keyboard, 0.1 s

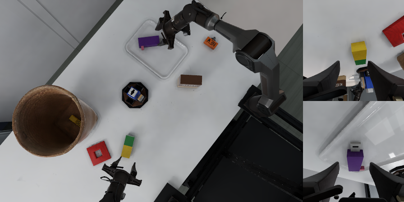R 38 879 362, -50 86 -6, 12 1 -99, 70. L -108 861 -203, 16 85 50, -90 -7 42, 63. Camera 938, 0 100 7, 100 0 0

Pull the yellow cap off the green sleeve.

L> a1 f2 w2 q1
